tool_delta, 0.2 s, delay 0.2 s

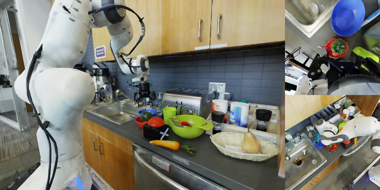R 10 262 907, 2 98 -17, 99 0 13, 87. Camera 382, -1 19 98, 100 4 0

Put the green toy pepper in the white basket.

R508504547501502503499
